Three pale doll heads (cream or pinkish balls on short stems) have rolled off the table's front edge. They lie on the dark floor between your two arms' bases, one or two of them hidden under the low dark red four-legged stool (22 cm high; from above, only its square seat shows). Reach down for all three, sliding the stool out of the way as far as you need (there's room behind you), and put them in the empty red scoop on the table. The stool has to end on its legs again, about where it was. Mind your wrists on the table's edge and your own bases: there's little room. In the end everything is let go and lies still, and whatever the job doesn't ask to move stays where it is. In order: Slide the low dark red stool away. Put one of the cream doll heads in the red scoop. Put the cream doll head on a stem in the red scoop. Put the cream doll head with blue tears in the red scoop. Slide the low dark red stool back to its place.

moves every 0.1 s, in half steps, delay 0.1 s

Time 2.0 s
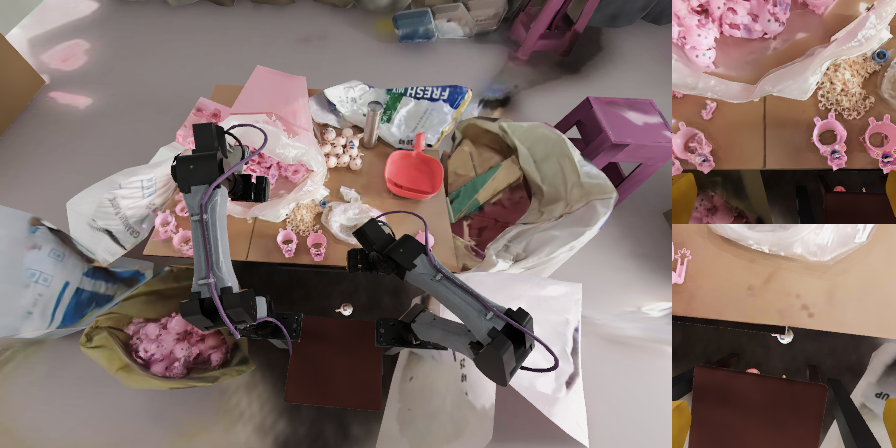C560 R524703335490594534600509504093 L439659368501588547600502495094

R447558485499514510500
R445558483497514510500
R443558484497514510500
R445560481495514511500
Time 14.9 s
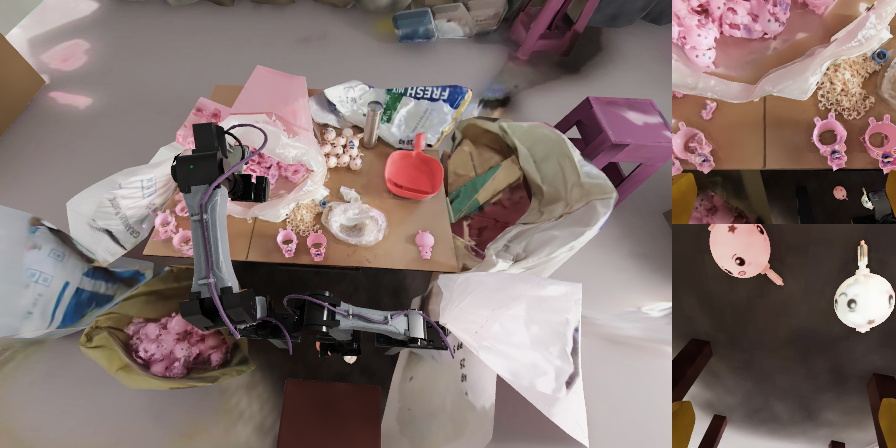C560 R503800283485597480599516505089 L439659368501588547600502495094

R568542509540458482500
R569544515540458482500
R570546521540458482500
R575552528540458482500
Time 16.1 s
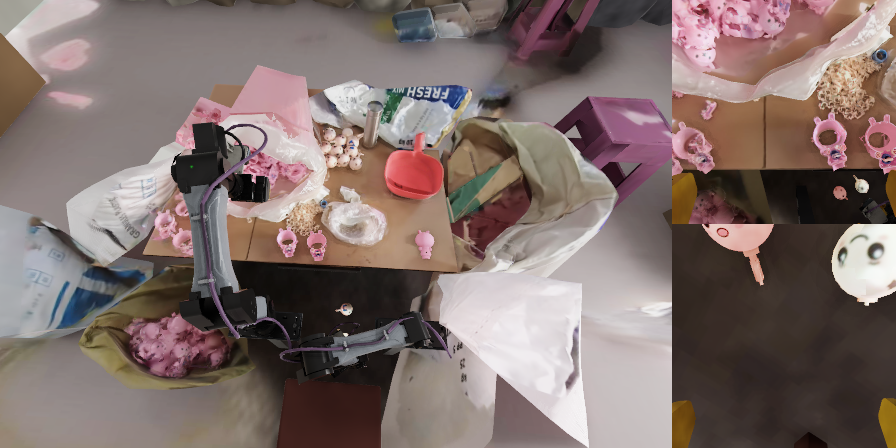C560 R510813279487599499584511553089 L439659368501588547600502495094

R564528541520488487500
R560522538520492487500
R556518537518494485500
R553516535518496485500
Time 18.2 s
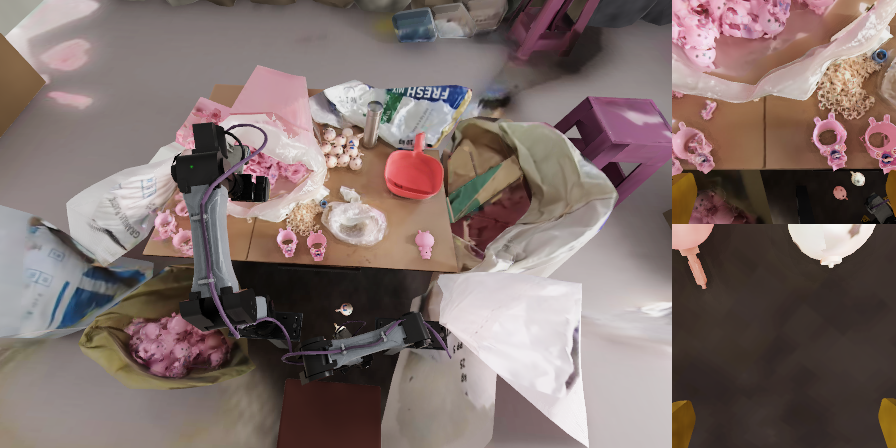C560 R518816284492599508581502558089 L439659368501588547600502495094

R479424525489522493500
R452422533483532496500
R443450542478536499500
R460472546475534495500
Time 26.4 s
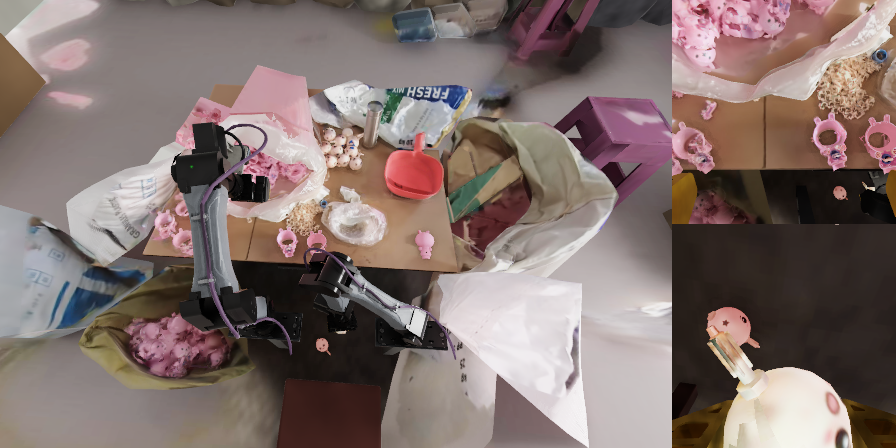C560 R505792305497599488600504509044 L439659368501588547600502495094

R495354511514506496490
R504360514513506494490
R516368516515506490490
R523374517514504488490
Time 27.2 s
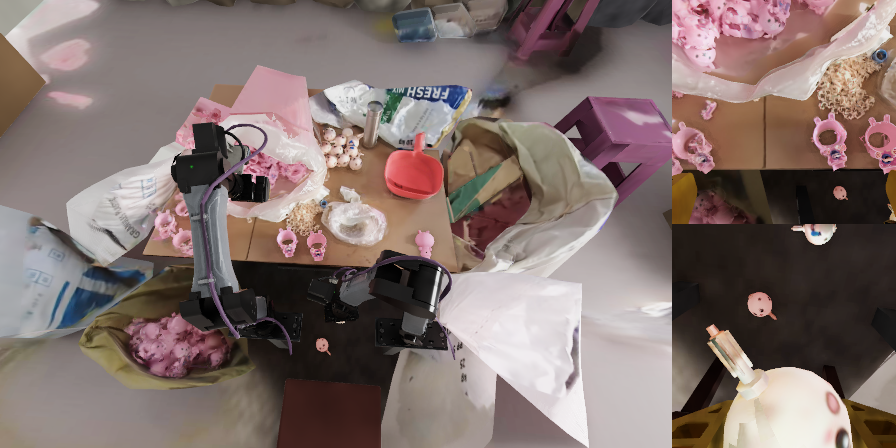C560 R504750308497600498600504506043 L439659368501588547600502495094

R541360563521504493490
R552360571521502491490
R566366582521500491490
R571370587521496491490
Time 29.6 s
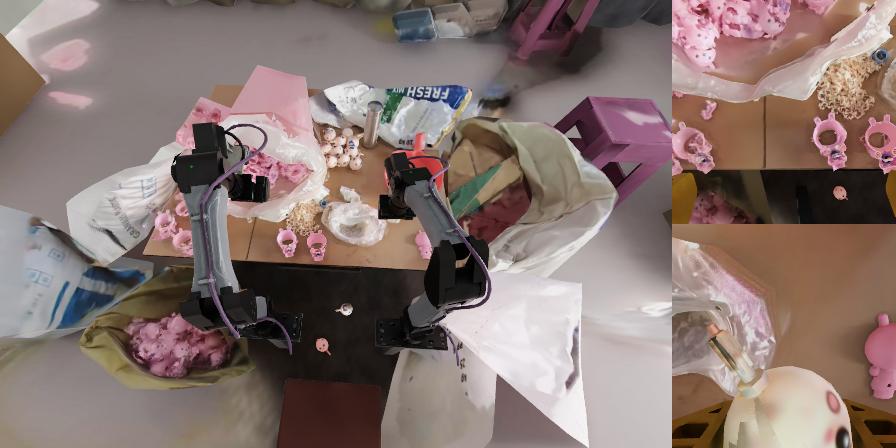C560 R545700372505598521600496495043 L439659368501588547600502495094

R536466624531494504490
R538468626531494504490
R540470626531496504490
R540470626531496502490
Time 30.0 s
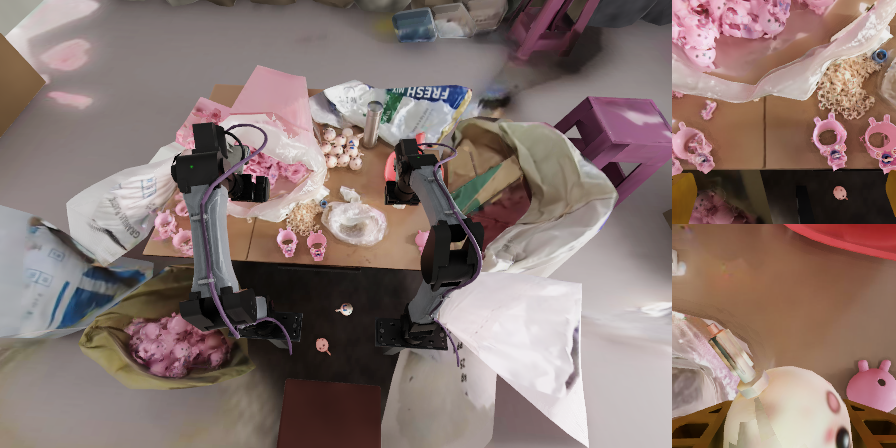C560 R551700387504597524600497494043 L439659368501588547600502495094

R542472625531496502490
R544474625533496502490
R545476623533496502490
R547482623530498500490
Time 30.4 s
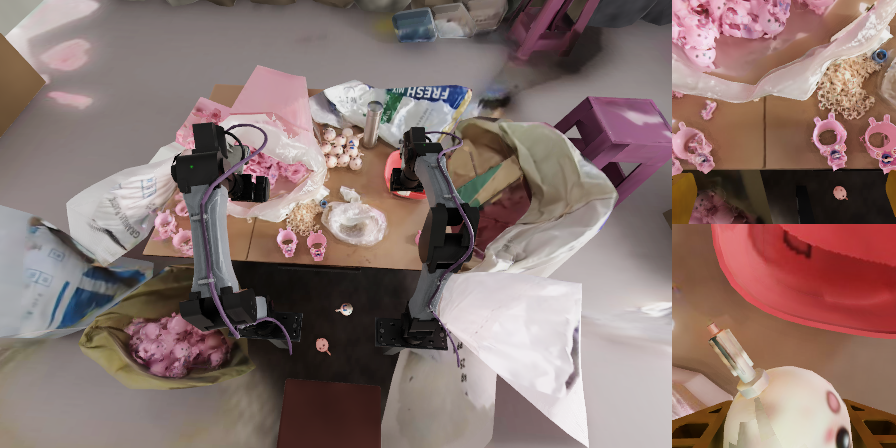C560 R557701400504596528600498493043 L439659368501588547600502495094

R545484623532498500490
R545488623532496500490
R547496617530496500490
R549500618530498500490
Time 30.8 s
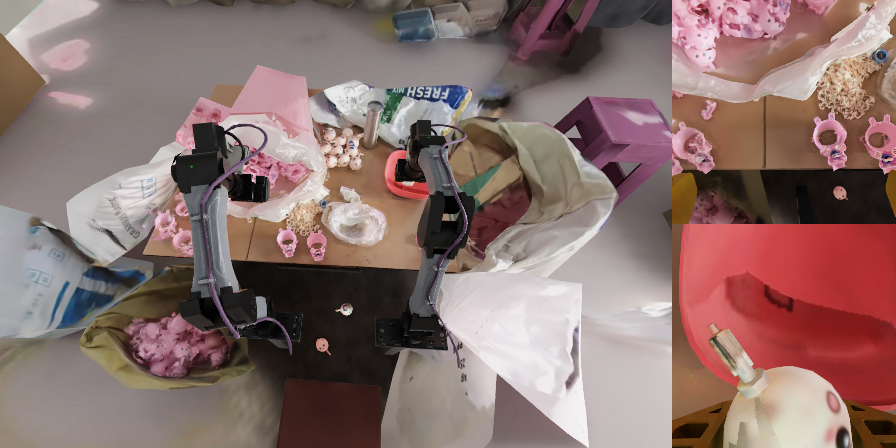C560 R563705413504595531600498492043 L439659368501588547600502495094

R548506614530498500490
R543516607530498500490
R540524599530496500490
R538528596530496498490
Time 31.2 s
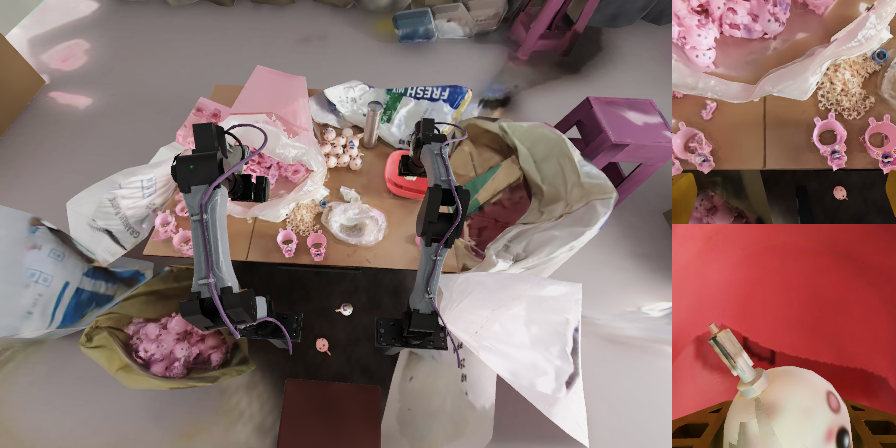C560 R568713423504594533600499491043 L439659368501588547600502495094

R532506582530496498490
R529502575530498498490
R526496569532498498490
R526500567532498498490
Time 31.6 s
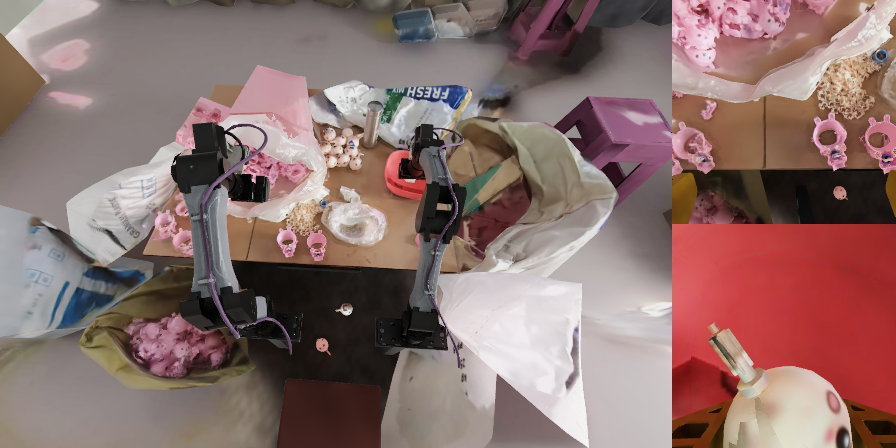C560 R570722428503594534600500491043 L439659368501588547600502495094

R524508559526498498490
R523516549522498499490
R520516544520496499490
R520510540520496497490
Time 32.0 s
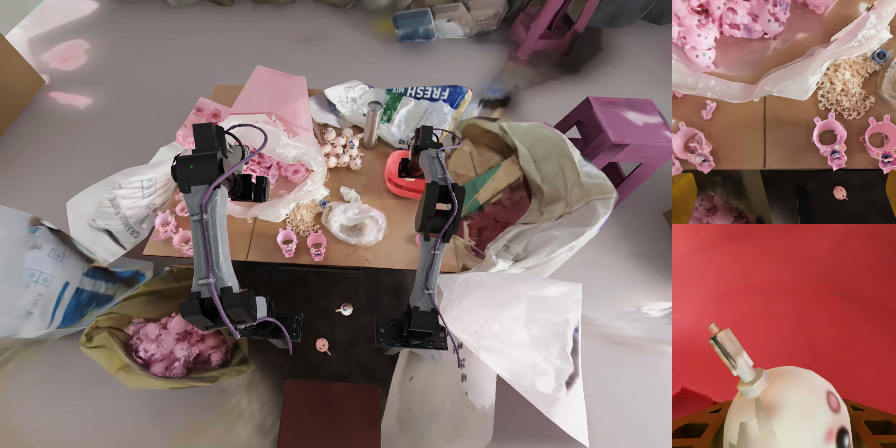C560 R571725432504592538600500491043 L439659368501588547600502495094

R520504540520496497490
R520504540520498497490
R519506538520498499490
R519508536518498499490
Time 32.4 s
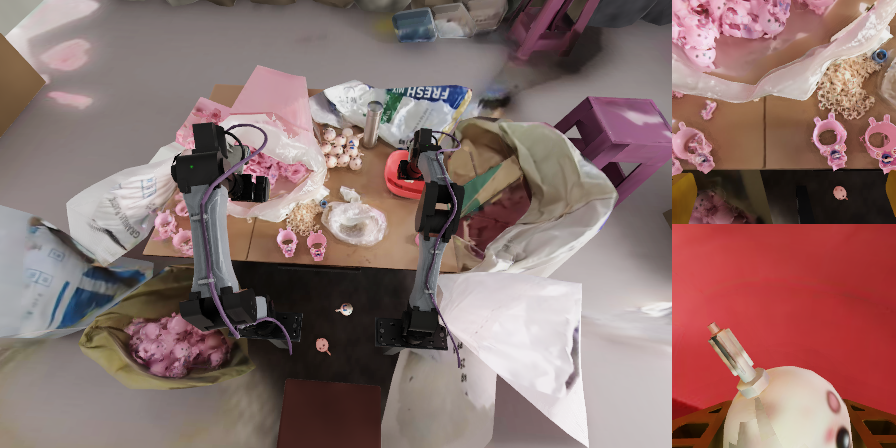C560 R571728432503592539600500492043 L439659368501588547600502495094

R519504536518498498520
R519496538518498498520
R521490535518498498514
R519488536518498498500
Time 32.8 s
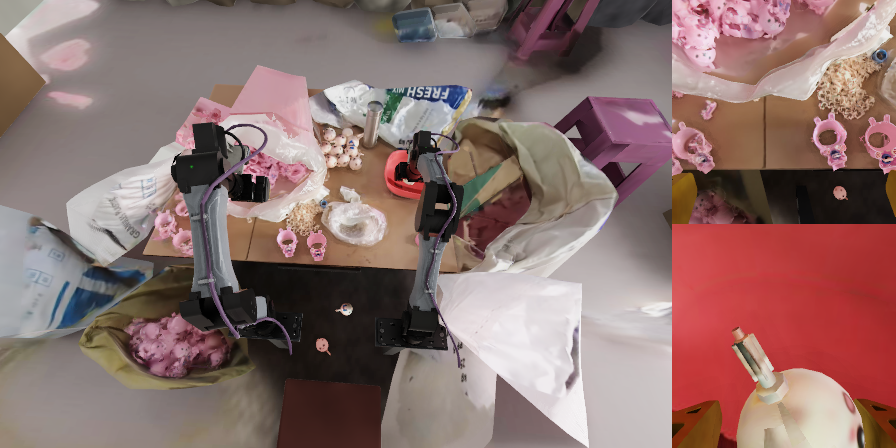C560 R571730432503592539600500492061 L439659368501588547600502495094

R519488536518498498500
R519488536518498498500
R519488532518498498500
R512488529516498500500
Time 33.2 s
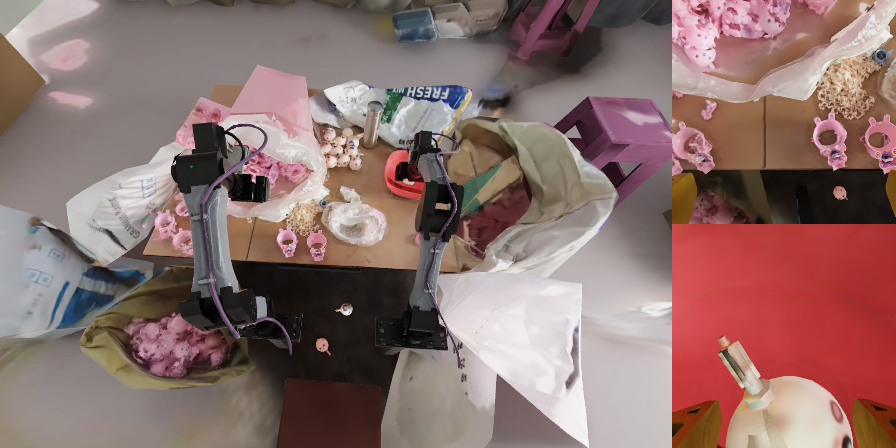C560 R572730433504592540600500492062 L439659368501588547600502495094

R505490522512498500500
R498494512506498501500
R497498505
hold
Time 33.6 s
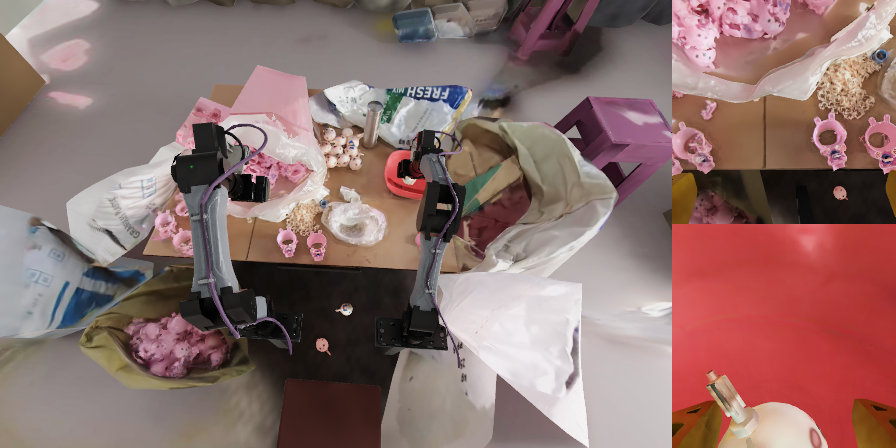C560 R574729437504589546600500493062 L439659368501588547600502495094

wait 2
R497466494
R494430489
R483394468496500499500
R475358449496498499500
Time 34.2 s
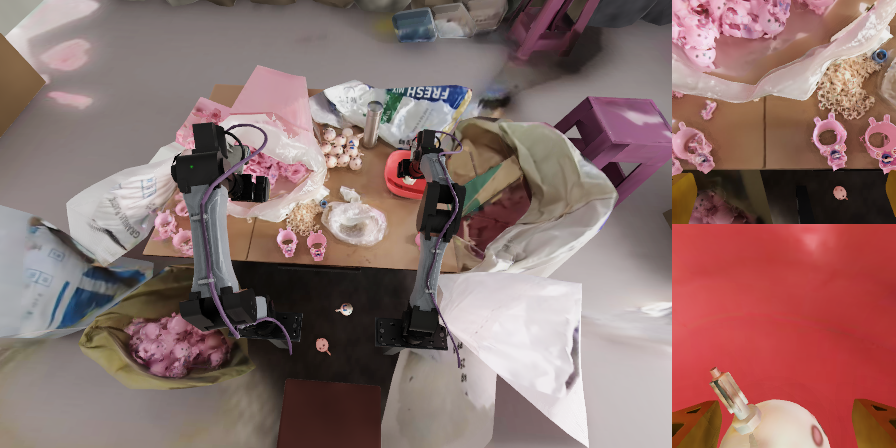C560 R574728436503589546600500493062 L439659368501588547600502495094

R479368452
R474366445500498498500
R465382434499496496500
R456406413494496497500
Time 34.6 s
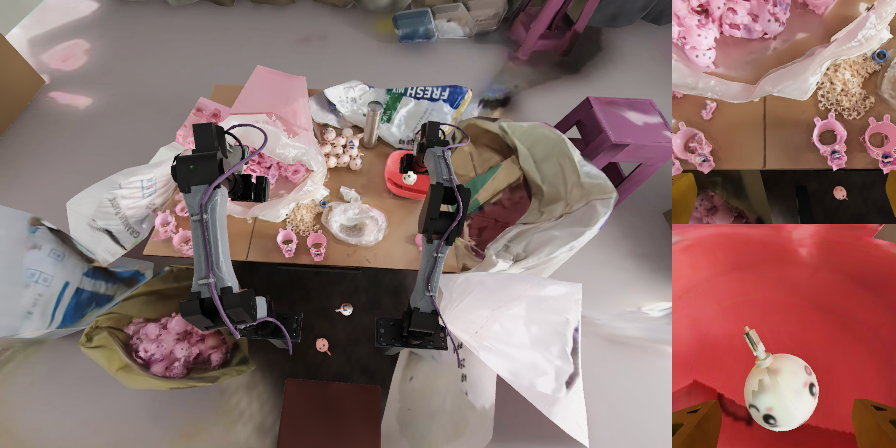C560 R572715431503590544600500493062 L439659368501588547600502495094

R450422400490496497500
R454430401489496495500
R458436401489496495500
R460444399491498495500
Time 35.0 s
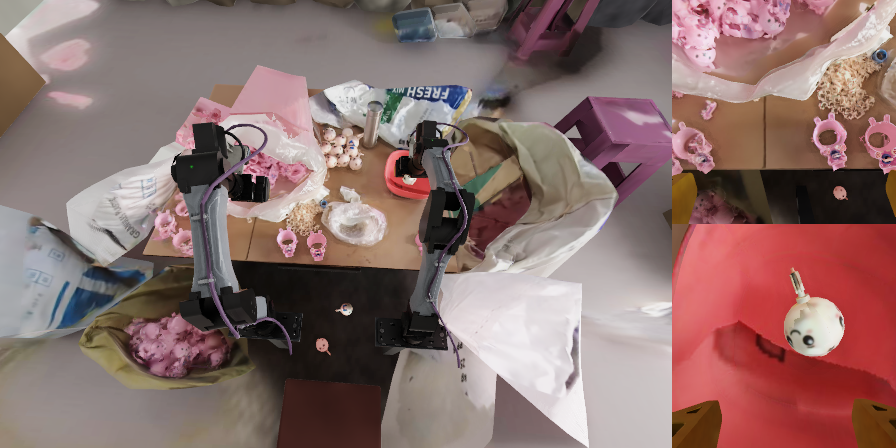C560 R565708420500592540600501498062 L439659368501588547600502495094

R463448396491498495500
R463452396491500495505
R465454398493500493505
R465458398491500493500
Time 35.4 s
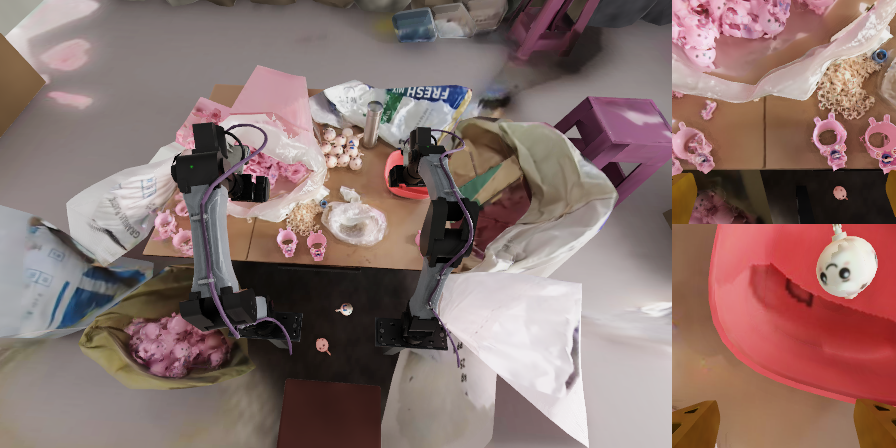C560 R558705407498593536600501502065 L439659368501588547600502495094

R467464396491500493500
R467466396491500493500
R471470393491502493500
R471472393491502493506
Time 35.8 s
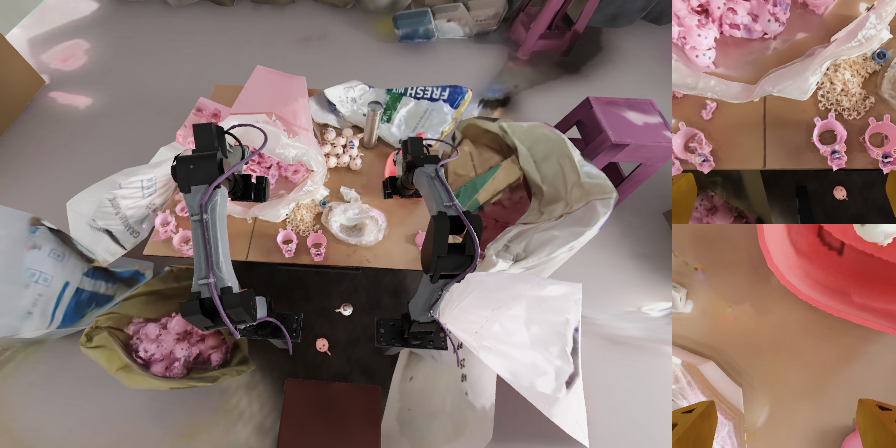C560 R551703394498595532600500506066 L439659368501588547600502495094

R473476393491502493506
R473478393491500491500
R473484393489500491500
R475486392489500491500
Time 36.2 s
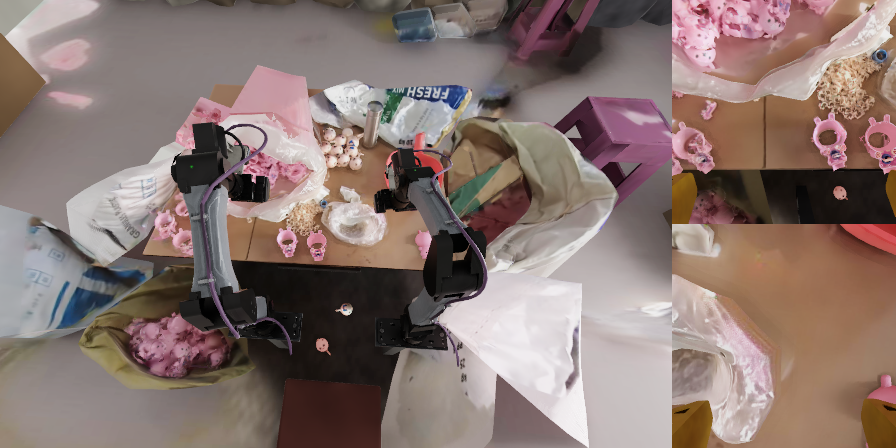C560 R545703380497596529599500510071 L439659368501588547600502495094

R477490392489502491500
R479492392489502491507
R479496390489502491507
R481498394489502491500
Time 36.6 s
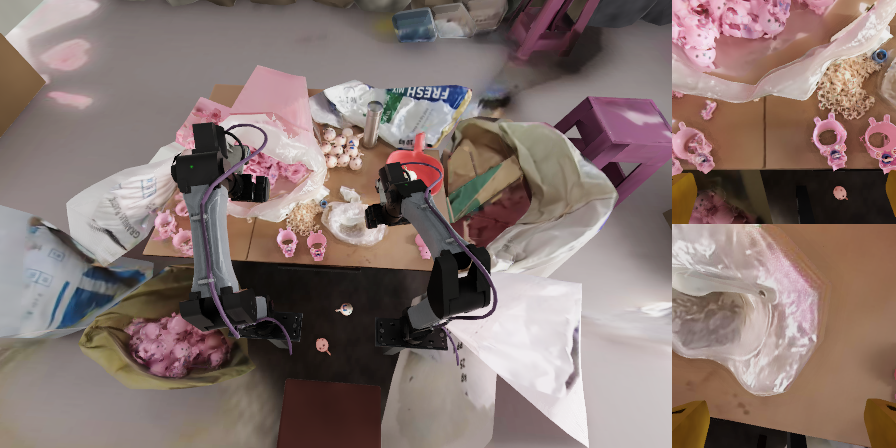C560 R538703368496597525599500515076 L439659368501588547600502495094

R483502393489502491500
R485506395488502490500
R486508397488502490500
R488512399486500490505
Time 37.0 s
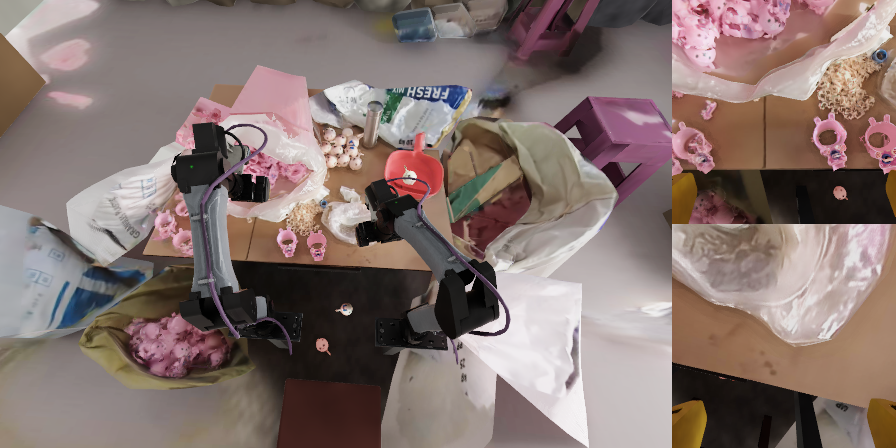C560 R532706356495598521598501519077 L439659368501588547600502495094

R488514401486500490505
R490518402486502490500
R489522405486502490500
R491526406486502490500
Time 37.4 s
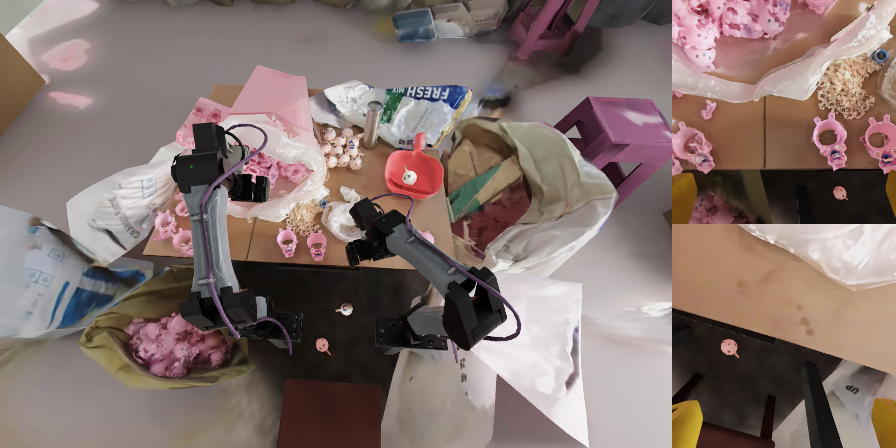C560 R524711341495599513597501525082 L439659368501588547600502495094

R489528411486500490500
R488532417487500492500
R483534424489500493500
R480538428489502495500
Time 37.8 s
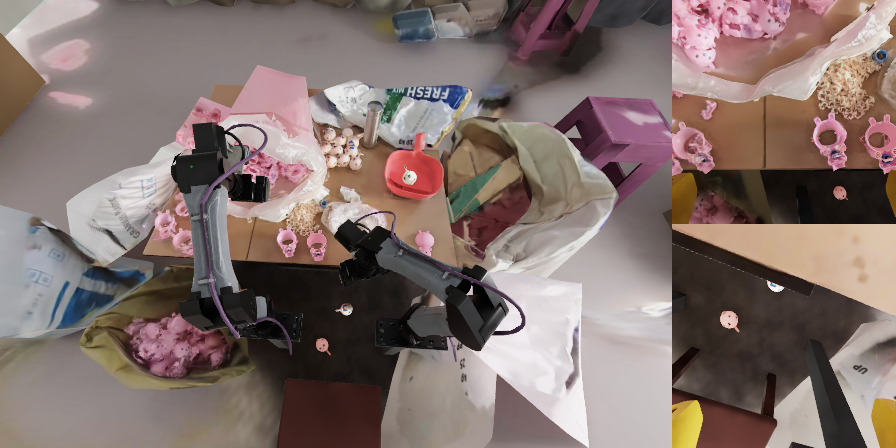C560 R520717328499600505595499531082 L439659368501588547600502495094

R474544433488500498500
R473552437486502498500
R474554441484502498500
R470558444484500498500
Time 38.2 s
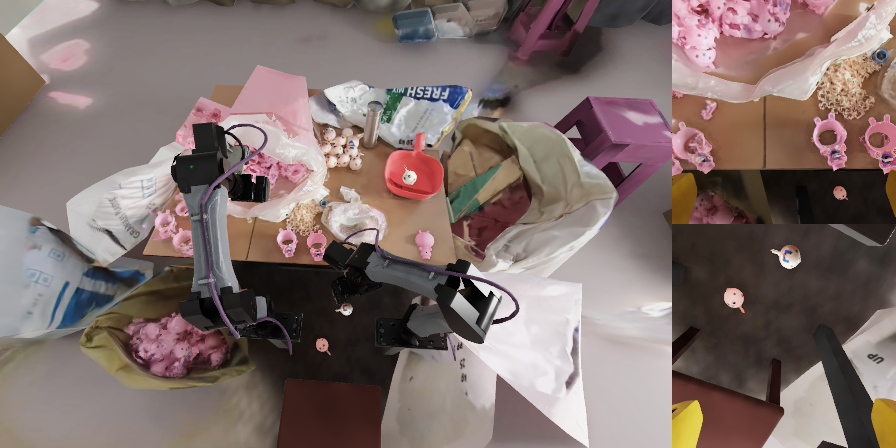C560 R515725318501600499594500535082 L439659368501588547600502495094

R468560448484500498500
R469562450484500498500
R469564454484502500500
R470566458484502500500
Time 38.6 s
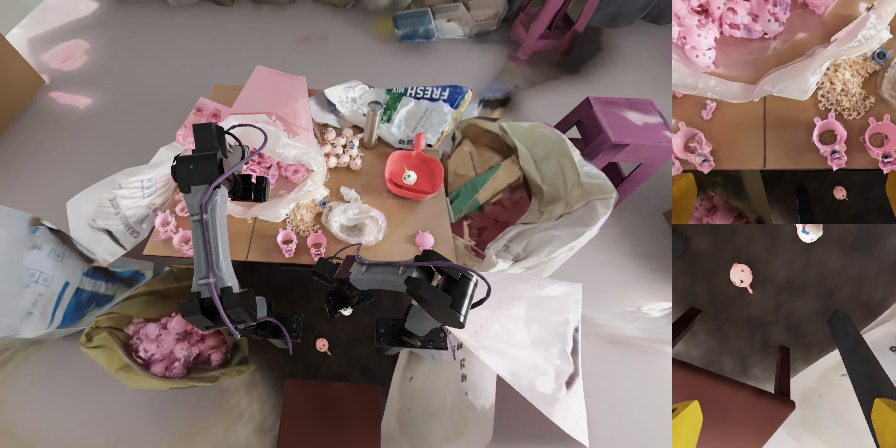C560 R510736311503599489592502539082 L439659368501588547600502495094

R468566460484502500500
R469570464484502498500
R469572466484504498500
R470570470482504499500
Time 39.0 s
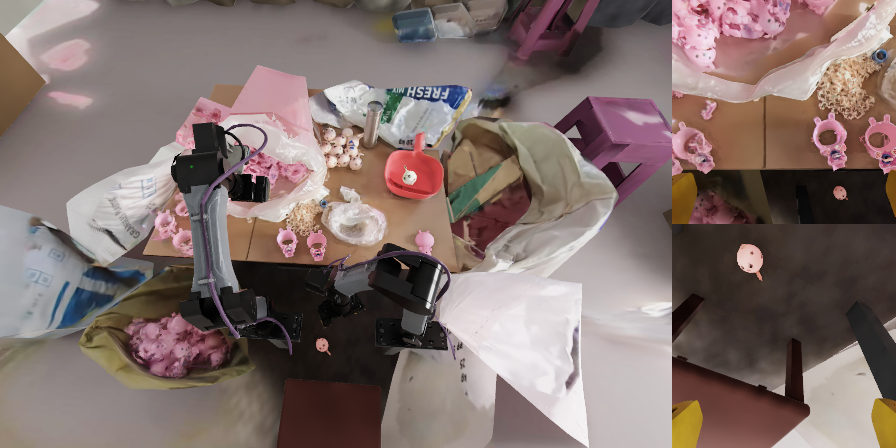C560 R506749305505598480592503540082 L439659368501588547600502495094

R464568477484506498500
R455568482484506500500
R451566485484506502500
R458568486484506500500
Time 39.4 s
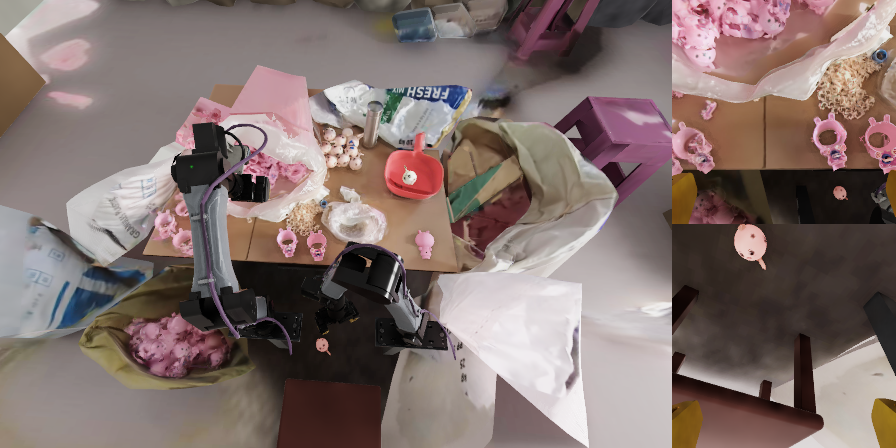C560 R503763302507596471592504538082 L439659368501588547600502495094

R464570485484506498500
R466570487481506497500
R470572486481506495500
R472572488481508493500
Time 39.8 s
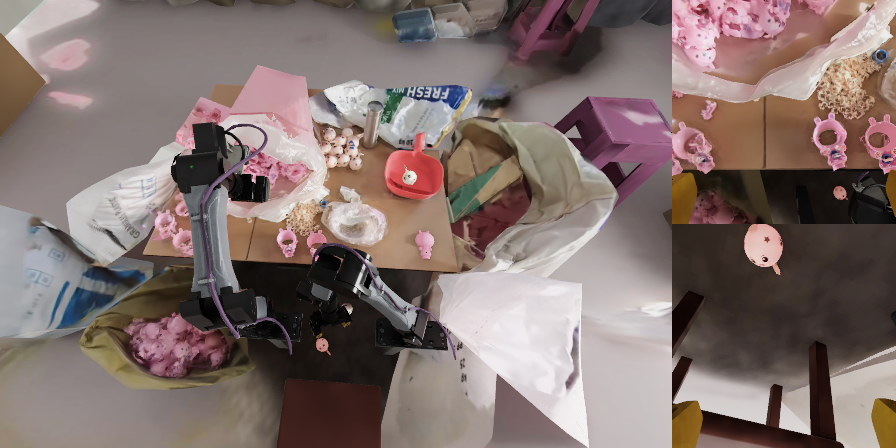C560 R497777300507593464593507536082 L439659368501588547600502495094

R478570487483508492500
R482570486482508490500
R486570486480508489500
R486570488480510489500
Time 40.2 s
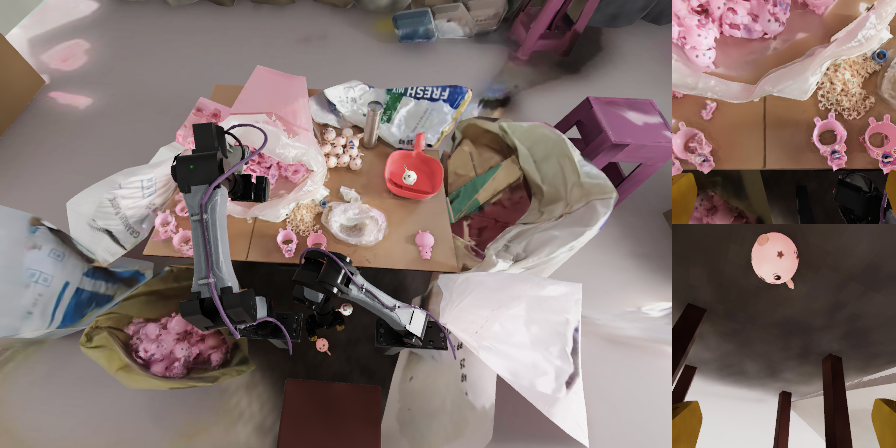C560 R493791299507590457593509534082 L439659368501588547600502495094

R490568487480510487500
R496558488480510485500
R502548488482510484500
R510534486481508482500
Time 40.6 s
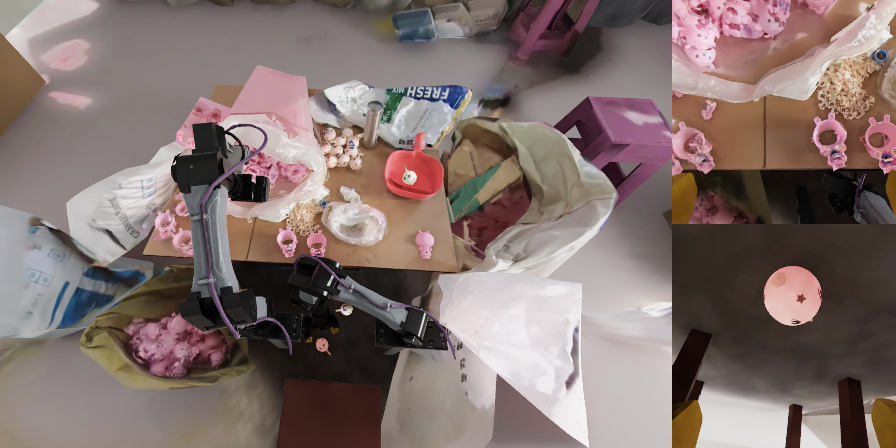C560 R488806300505587451594512532082 L439659368501588547600502495094

R522514483483506480500
R524508483485506478500
R526504482485506478500
R526506484485506478500
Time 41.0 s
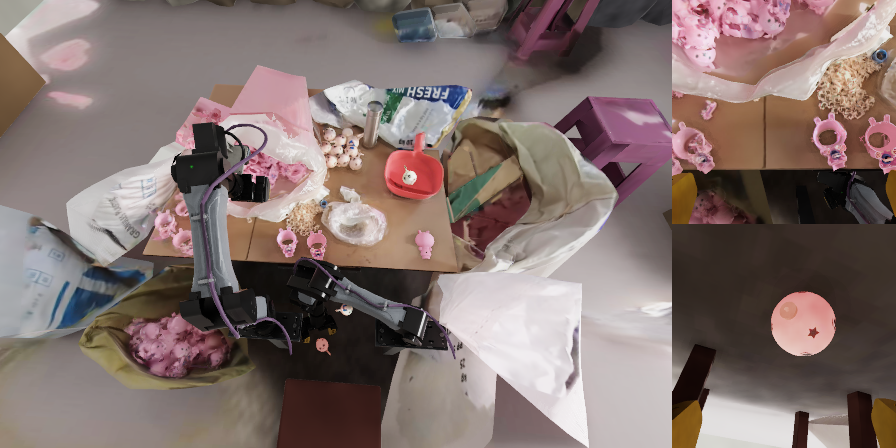C560 R485812300504586449595513530082 L439659368501588547600502495094

R530504482485506478500
R532500483485506476500
R530498484486506476500
R528498484487506478500
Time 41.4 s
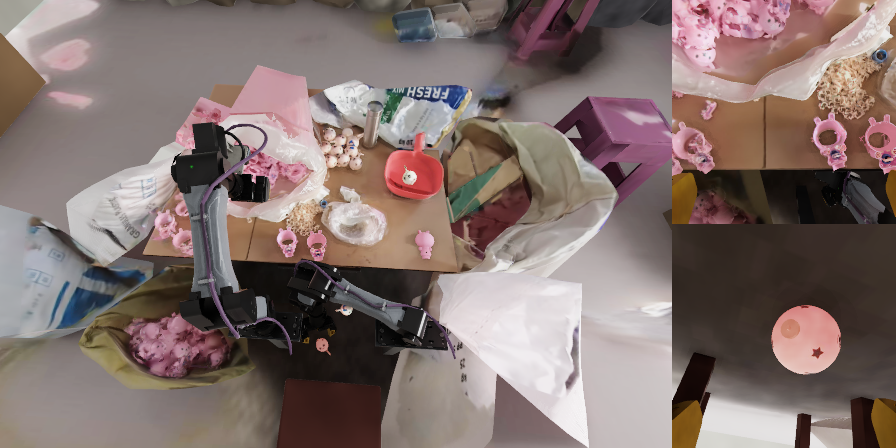C560 R485816299505585447595513529082 L439659368501588547600502495094

R528496484487506478500
R530490484487504478500
R530486484487504478500
R532482483489504479500
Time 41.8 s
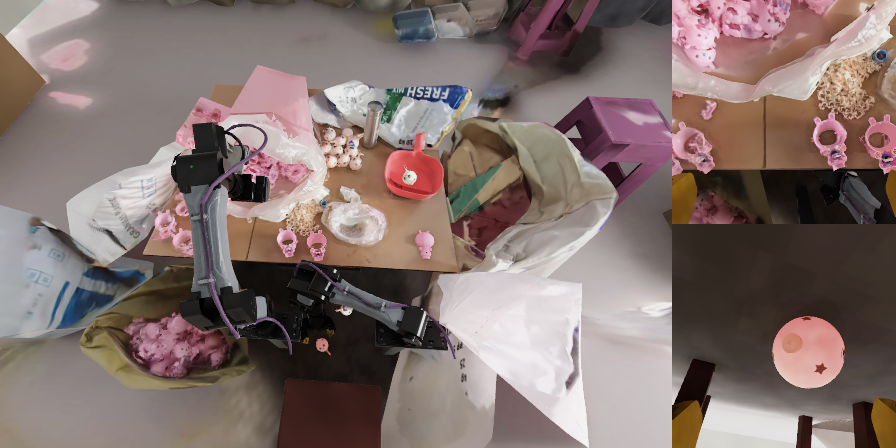C560 R484818299505584446595513528082 L439659368501588547600502495094

R530482486489504479500
R532482485489504479500
R532482483489504479500
R530484486489504481500
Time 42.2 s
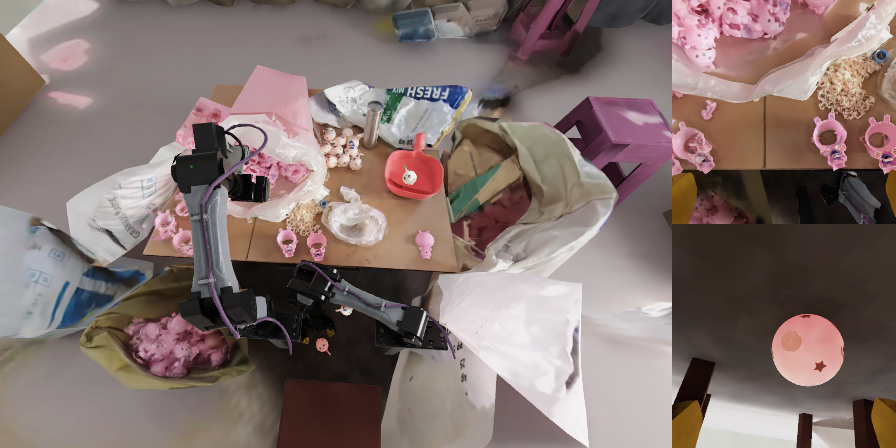C560 R485817299506583445595512528082 L439659368501588547600502495094

R527486488492504483500
R521488491494502487500
R517492492496502488500
R511494494497502492500
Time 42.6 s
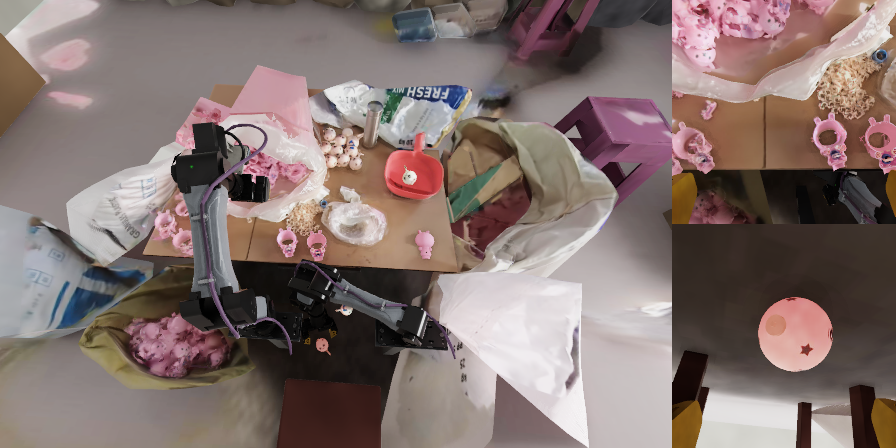C560 R487816298510581442596508526082 L439659368501588547600502495094

R506498497
hold
hold
hold
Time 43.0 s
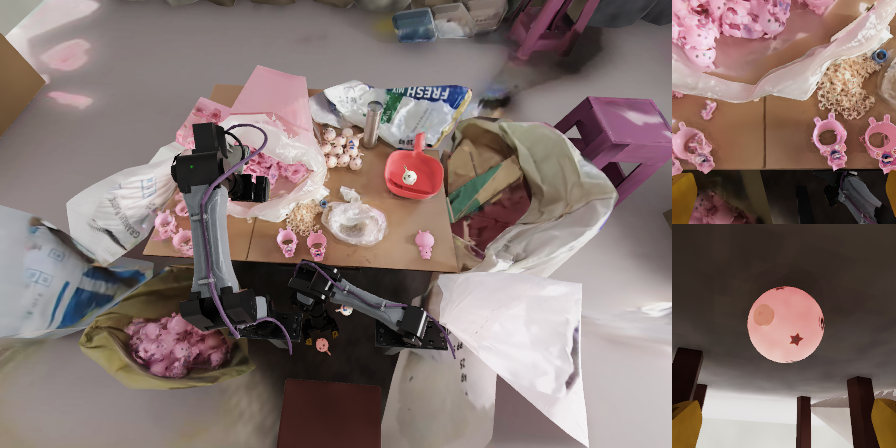C560 R488815297511580441597505526082 L439659368501588547600502495094

R501524490
R501544480
R501542480
R499542480
R490540483503498508500
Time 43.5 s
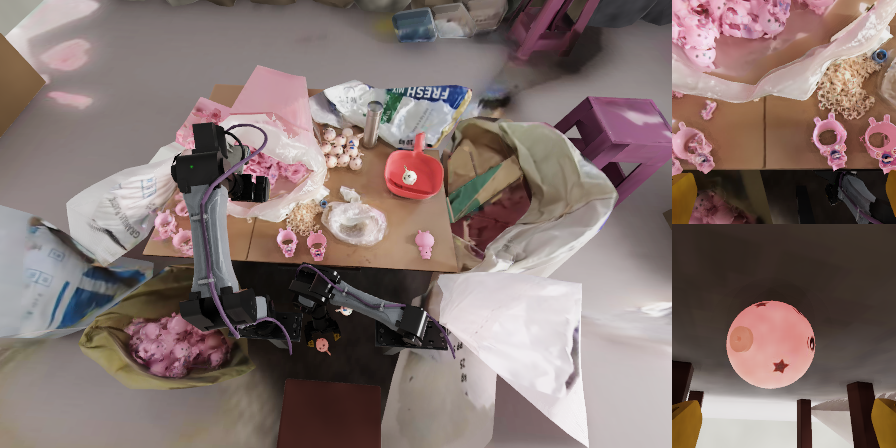C560 R490820296513579440597502524082 L439659368501588547600502495094

R478542487506496511500
R480538489506496511500
R481532491503498510500
R481528493503498510500
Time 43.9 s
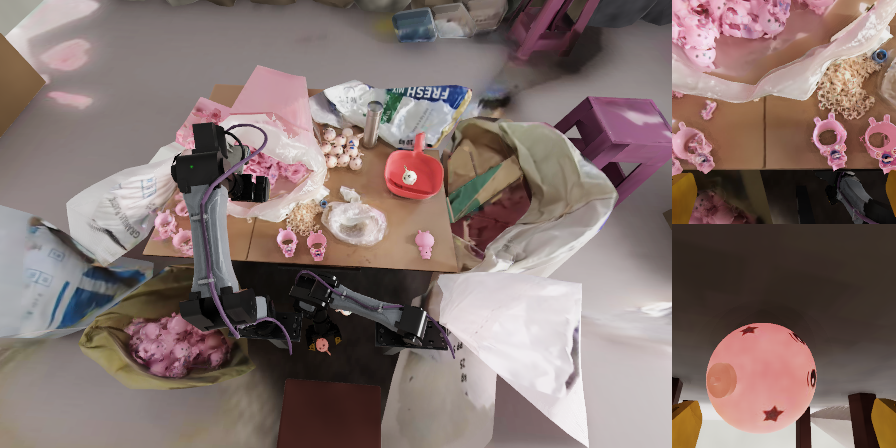C560 R491826293514579440597501524082 L439659368501588547600502495094

R479526495504498512500
R483524492503498510500
R483524492503496510500
R483526492503496510500
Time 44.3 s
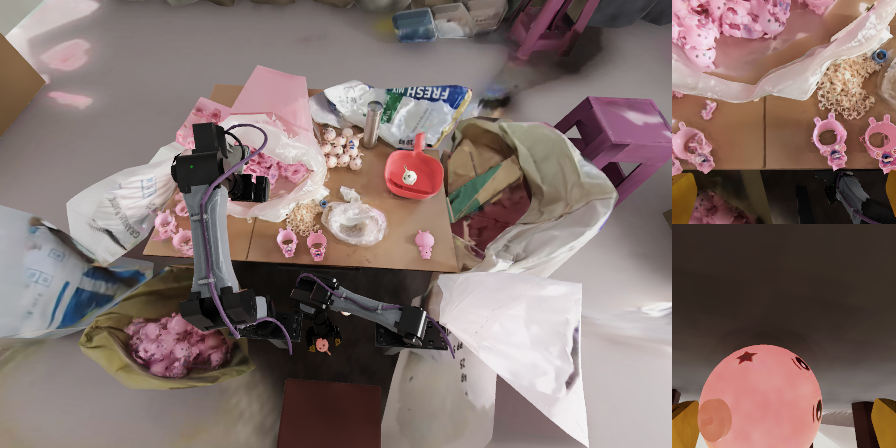C560 R491829292514579440597501524082 L439659368501588547600502495094

R481520495503496510500
R483514496503498510490
R484508498503498510490
R484506498503498510494
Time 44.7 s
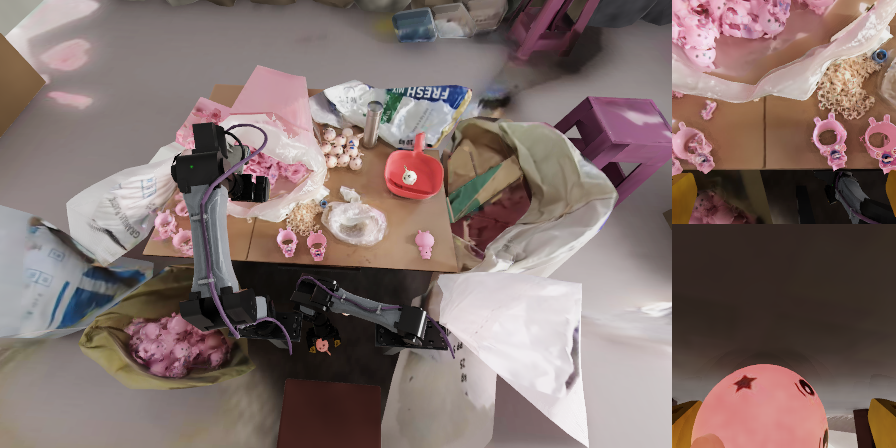C560 R491831292514579440597502524075 L439659368501588547600502495094

R484506498503498510500
R484506498503496510500
R488506498503496508500
R492504499503498506461
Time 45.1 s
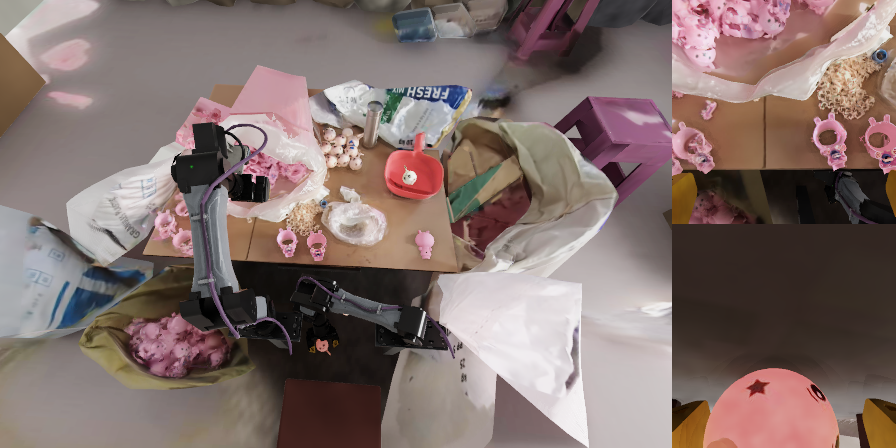C560 R490831291512580441597503525073 L439659368501588547600502495094

R496502501503500504461
R500500502500500502479
R500498502500500500489
R498498502500500502489
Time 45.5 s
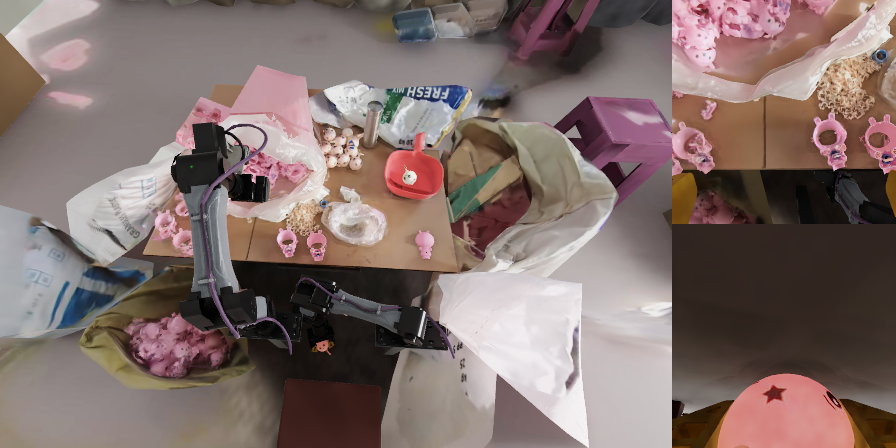C560 R489832291511580441597505525045 L439659368501588547600502495094

R500500502500500500489
R498500502
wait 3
R499466510
R499434518
R500390526505498503490
R478360543510498511490
R463346554517496518490
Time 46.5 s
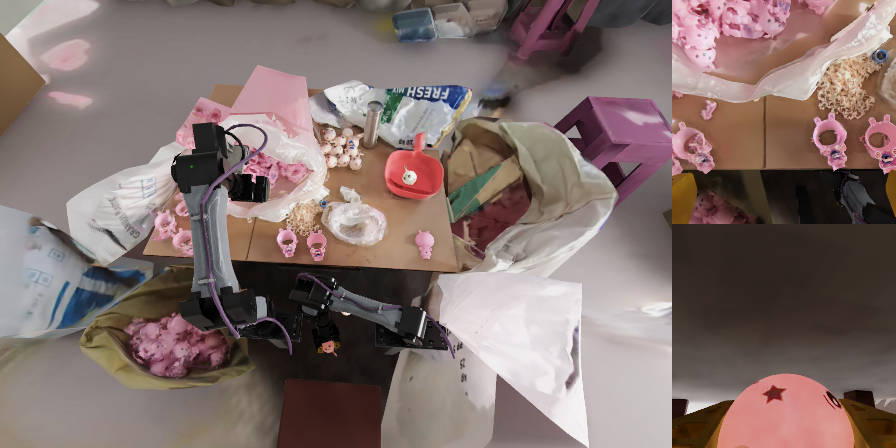C560 R496822290515578439597501525045 L439659368501588547600502495094

R467348553521494521490
R486356544525492519490
R505358536526494514490
R515362532530494512490
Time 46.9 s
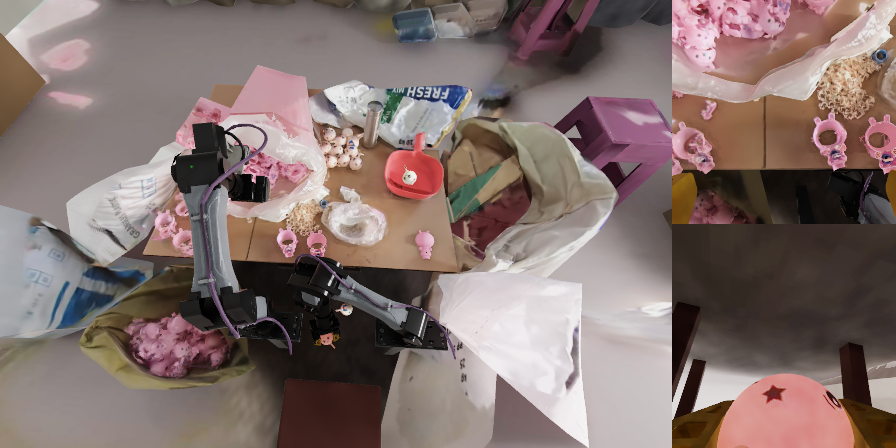C560 R494797294509583444596507525045 L439659368501588547600502495094

R513362535534494513490
R512362541536496513490
R514362540538498511490
R522362543539500507490
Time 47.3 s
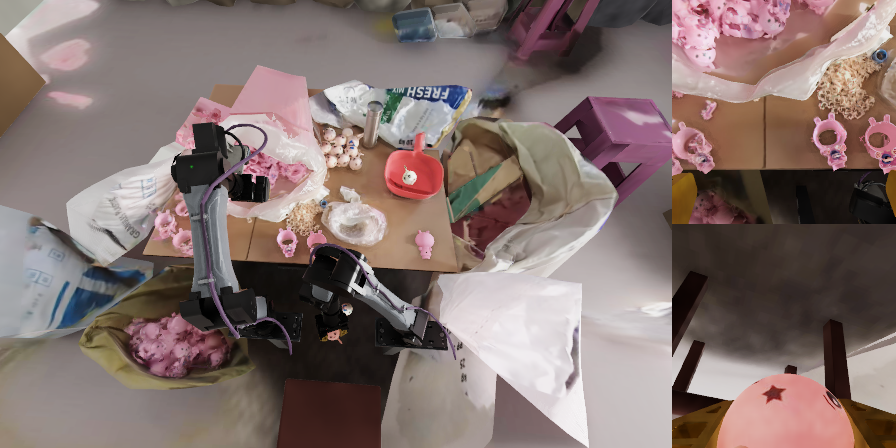C560 R499777295506588453595509528045 L439659368501588547600502495094

R540362539538502499490
R556362543537504493490
R565364545535506489490
R575368556534510485490
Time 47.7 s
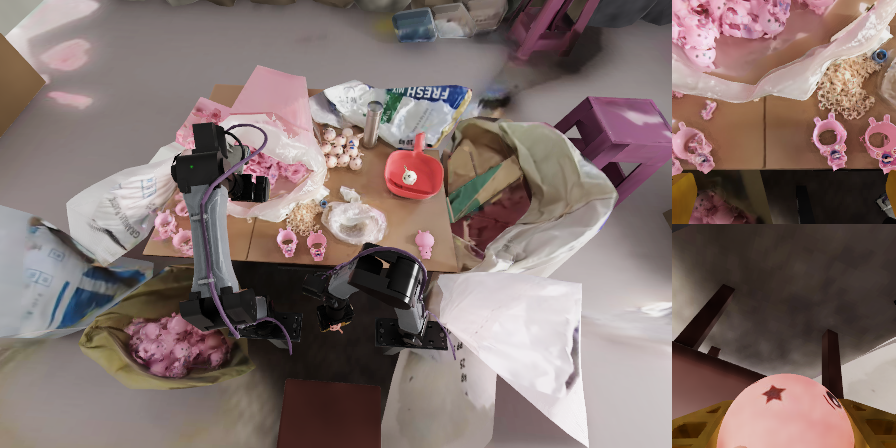C560 R500752301494596472594515530045 L439659368501588547600502495094

R584372563534512483490
R591378570531512479490
R586376579532510481490
R577378590532508483490
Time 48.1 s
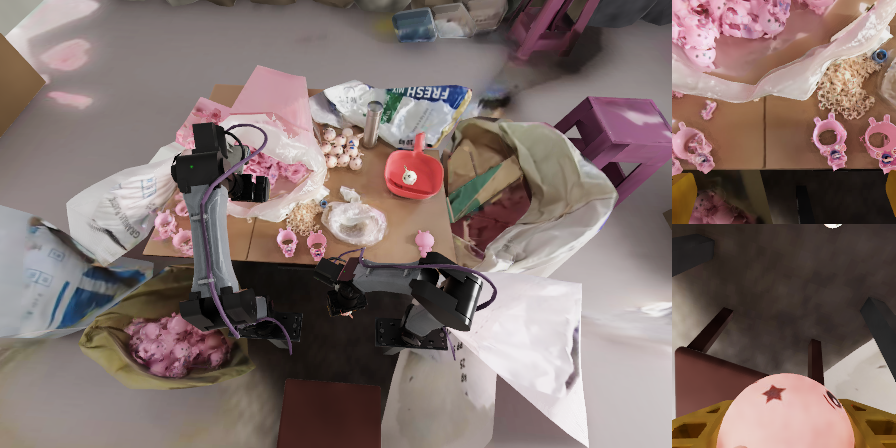C560 R508733310493599486597510524045 L439659368501588547600502495094

R576380596532506485490
R573400589528502484490
R568414579524500485490
R561426574522498487490
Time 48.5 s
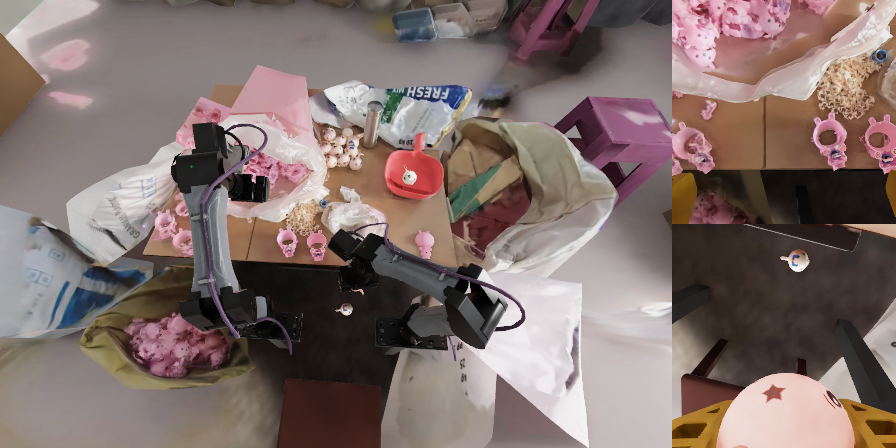C560 R516717324494600499598506516045 L439659368501588547600502495094

R557428575523498489490
R554430579523498491490
R552432582523498493490
R552438584523498493490
